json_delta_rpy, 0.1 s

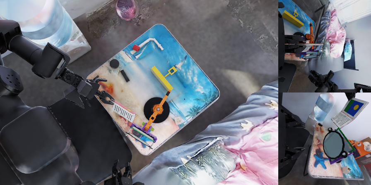R 127 -247 149, 50 71 -49, 37 -69 -62, 59. L 281 3 353, 34 -82 -46, -94 -32 -12, 8. Camera 313 -153 1497, 7 9 -99, 78 -62 0

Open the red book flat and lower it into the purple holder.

{"right": {"grip": 0.57}, "left": {"position": {"x": 0.8, "y": -5.9, "z": 2.3}, "rotation": {"roll": -1.0, "pitch": 1.4, "yaw": 0.5}, "grip": 0.00}}
